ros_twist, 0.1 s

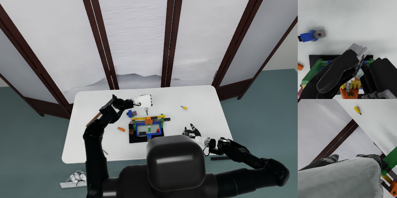R 386 -224 157, 99 4 -16, -14 70 -70, 36, tips -18 136 187, -13 184 188, -25 143 149, -46 148 144, -68 151 138. L 549 43 166, 19 -4 -98, 7 -100 6, 15, tips 45 121 189, 45 178 194, 49 130 148, 69 134 140, 89 138 129. Camera -104 41 1182, 57 -2 -82, -4 -100 -1

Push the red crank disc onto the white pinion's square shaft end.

right_twist: {linear: {x: 0.000, y: 0.000, z: 0.000}, angular: {x: 0.00, y: 0.00, z: 0.00}}
right_gripper: {position: 0.040}
right_thumb: {thumb_x: 0.000, thumb_y: 0.000, thumb_z: 0.000}
right_index: {index_x: 0.000, index_y: 0.000, index_z: 0.000}
right_middle: {middle_x: 0.000, middle_y: 0.000, middle_z: 0.000}
right_ring: {ring_x: 0.000, ring_y: 0.000, ring_z: 0.000}
right_little: {little_x: 0.000, little_y: 0.000, little_z: 0.000}
left_twist: {linear: {x: 0.006, y: -0.009, z: -0.015}, angular: {x: -0.02, y: 0.03, z: -0.05}}
left_gripper: {position: 0.000}
left_thumb: {thumb_x: 0.000, thumb_y: 0.000, thumb_z: 0.000}
left_index: {index_x: 0.000, index_y: 0.000, index_z: 0.000}
left_middle: {middle_x: 0.000, middle_y: 0.000, middle_z: 0.000}
left_ring: {ring_x: 0.000, ring_y: 0.000, ring_z: 0.000}
left_little: {little_x: 0.000, little_y: 0.000, little_z: 0.000}
